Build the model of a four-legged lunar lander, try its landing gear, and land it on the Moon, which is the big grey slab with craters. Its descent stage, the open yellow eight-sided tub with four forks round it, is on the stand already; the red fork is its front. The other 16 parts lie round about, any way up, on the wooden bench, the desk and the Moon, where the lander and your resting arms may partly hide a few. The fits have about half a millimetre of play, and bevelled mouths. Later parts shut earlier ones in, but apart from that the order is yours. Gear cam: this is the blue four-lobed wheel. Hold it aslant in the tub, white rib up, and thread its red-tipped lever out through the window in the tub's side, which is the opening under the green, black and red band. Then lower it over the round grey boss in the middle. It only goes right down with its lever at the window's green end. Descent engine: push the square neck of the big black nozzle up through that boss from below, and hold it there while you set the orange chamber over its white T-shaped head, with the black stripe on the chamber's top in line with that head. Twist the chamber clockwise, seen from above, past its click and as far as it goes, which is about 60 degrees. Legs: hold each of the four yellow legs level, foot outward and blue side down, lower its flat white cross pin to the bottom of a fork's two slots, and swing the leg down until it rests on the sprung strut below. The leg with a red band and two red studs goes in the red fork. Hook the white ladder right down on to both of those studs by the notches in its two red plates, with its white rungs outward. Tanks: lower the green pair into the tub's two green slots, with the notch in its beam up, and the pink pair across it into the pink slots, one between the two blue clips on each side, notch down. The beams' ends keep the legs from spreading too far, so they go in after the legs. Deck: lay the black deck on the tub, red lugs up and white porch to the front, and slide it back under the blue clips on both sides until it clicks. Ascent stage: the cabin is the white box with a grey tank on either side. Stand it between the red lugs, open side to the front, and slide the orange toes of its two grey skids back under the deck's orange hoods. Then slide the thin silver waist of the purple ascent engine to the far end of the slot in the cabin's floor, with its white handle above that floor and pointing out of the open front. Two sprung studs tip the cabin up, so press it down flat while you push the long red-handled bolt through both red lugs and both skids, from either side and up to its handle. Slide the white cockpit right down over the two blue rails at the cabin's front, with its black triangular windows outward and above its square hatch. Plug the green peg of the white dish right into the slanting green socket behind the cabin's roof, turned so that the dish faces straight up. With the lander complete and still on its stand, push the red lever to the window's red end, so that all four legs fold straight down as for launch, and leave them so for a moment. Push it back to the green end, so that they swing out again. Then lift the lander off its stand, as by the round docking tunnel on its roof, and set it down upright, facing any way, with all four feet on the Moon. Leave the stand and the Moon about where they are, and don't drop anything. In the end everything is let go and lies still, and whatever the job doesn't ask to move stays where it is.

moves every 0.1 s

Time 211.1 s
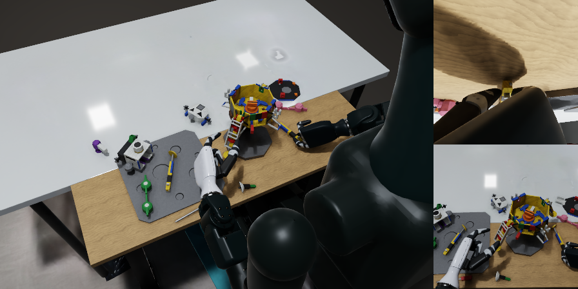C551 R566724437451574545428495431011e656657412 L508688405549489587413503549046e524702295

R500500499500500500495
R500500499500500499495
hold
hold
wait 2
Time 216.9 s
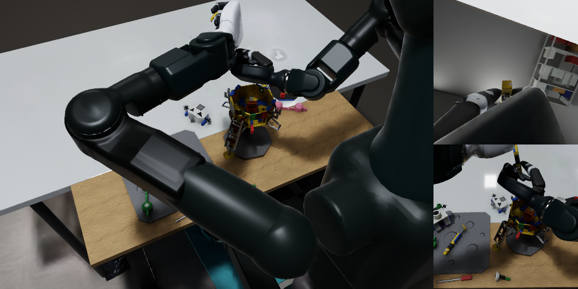C551 R512645443454511588417529453011e597606426 L502626437473559576580470552028e455606347

R499498500 L526502514509500514500
L524503512508501511500
L519505510505500508500
L514504507504500505500
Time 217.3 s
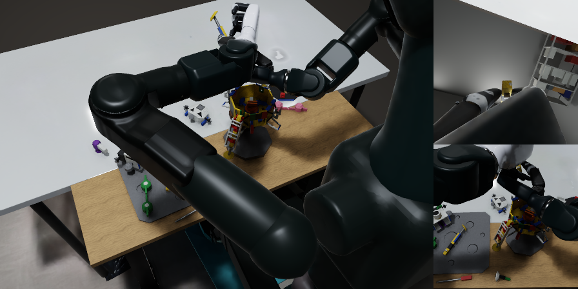C551 R512644443454510588417529453011e597605426 L509626441464547581583477550028e461606355

L508502507502501502500
L501503507
L497504507
L497503507501500501500
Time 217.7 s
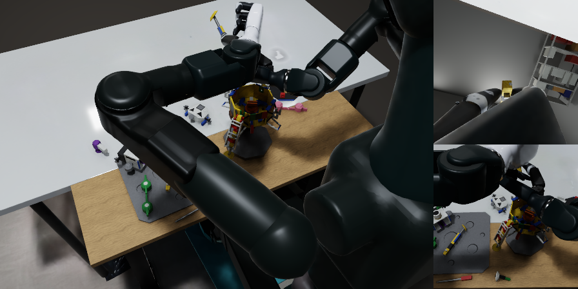C551 R512644443454510588417529453011e597605426 L510627443464545582584477549028e462607357

L497505507
L498505506
L500504504
L501502502
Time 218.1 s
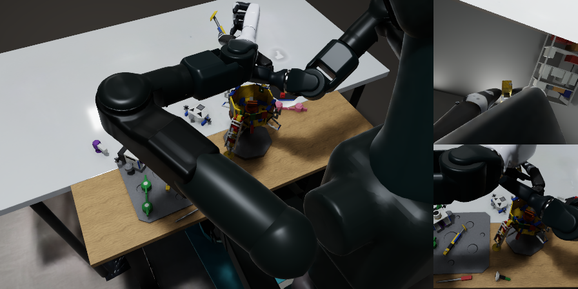C551 R512644443454510588417529453011e597605426 L509628445464545582584477550028e462608357

Le500496500
hold
hold
L501498500
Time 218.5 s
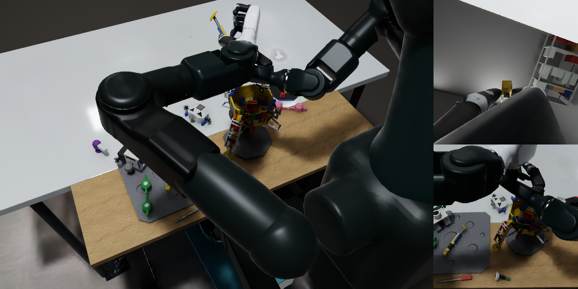C551 R512644443454510588417529453011e597605426 L509629445464545581584478550028e462607358

hold
hold
hold
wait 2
L497502503500498500500
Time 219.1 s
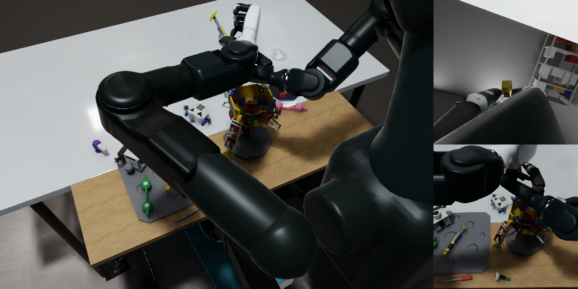C551 R512644443454510588417529453011e597605426 L509629445464545582584477550028e463607358

L494505507500497499500
L492507509500496499500
L493508508500496499500
L496508505
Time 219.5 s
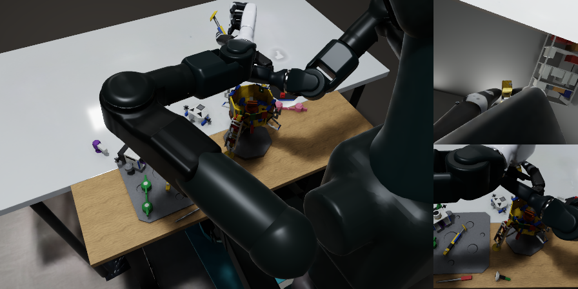C551 R512644443454510588417529453011e597605426 L507630448461545581582476552028e463608359

L496507504
L495506505
L496506505
L496506505
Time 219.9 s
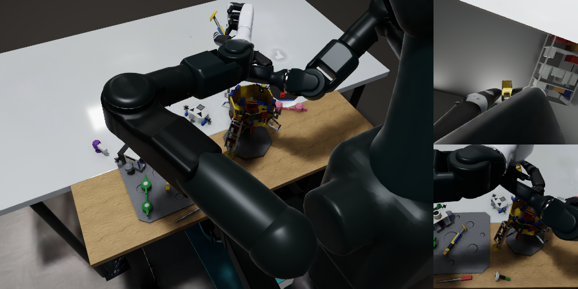C551 R512644443454510588417529453011e597605426 L505631450461545580581476553028e464610359

L497506505
L497506505
L498505503
L499504501
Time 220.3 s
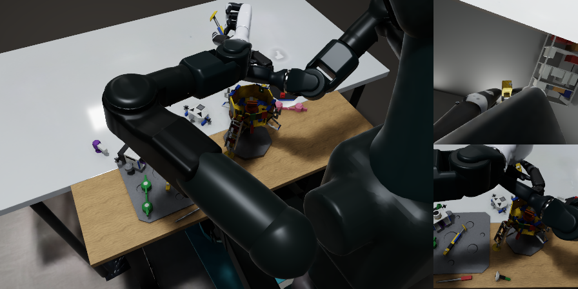C551 R512644443454510588417529453011e597605426 L505632451461545580581476553028e464610360

L499503500
L500502500
hold
hold
hold
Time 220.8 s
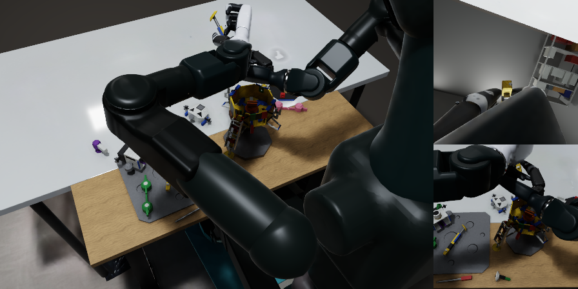C551 R512644443454510588417529453011e597605426 L505632451461545580581476553028e464611360

L499500500500500501474
L499500500500500501474
L500500500500500500495
L500500500500500500495
L500500500500500500495
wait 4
R500500499500500500527
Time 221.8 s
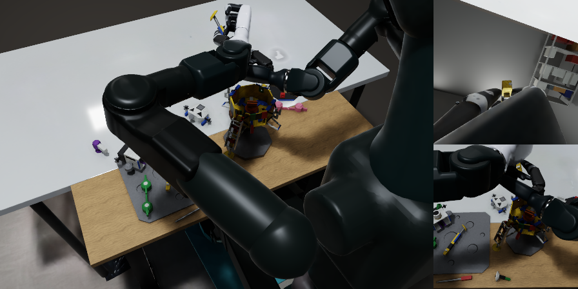C551 R512644443454510588416529453011e597605426 L504633451460545580581476554011e464611360

R500500499500500500527
R500500500500500500516
R500500500500500500506
hold
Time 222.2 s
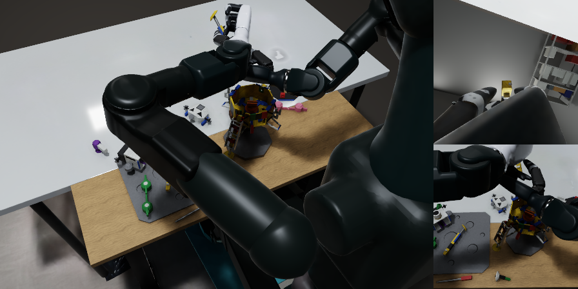C551 R512644443454510588416529453025e596605426 L504633451460545580581476554011e464611360

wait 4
R502500497
R503500494500500499500
R504499488
R505497486
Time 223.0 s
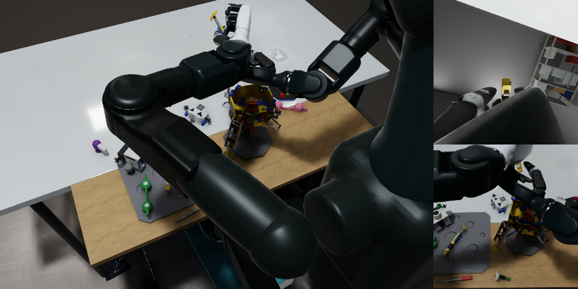C551 R514644440454511588416529453025e596605426 L504633451460545580581476554011e464611360

R503498488
R502499490
R503499492
R503499491
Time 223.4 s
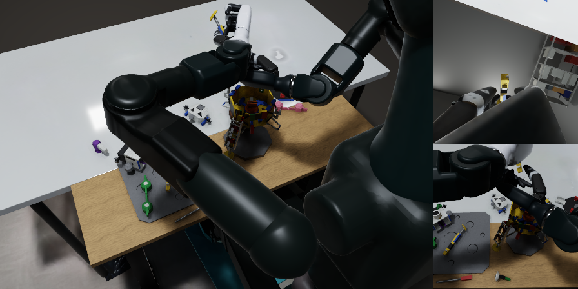C551 R515643436454511588417529453025e595604426 L504633451460545580581476554011e464611360

R503499492
R502499492
R503500492
R502499494
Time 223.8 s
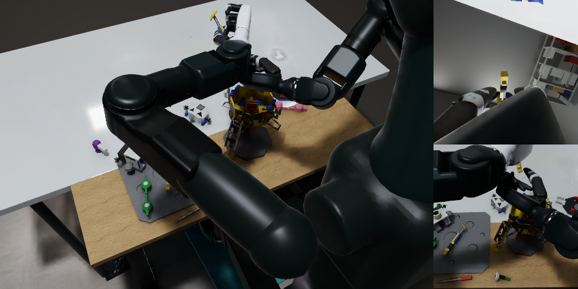C551 R516643434454511588417529453025e595604425 L504633451460545580581476554011e464611360

R501500497
hold
hold
hold
R511503499496499501519 L498503501500504493495
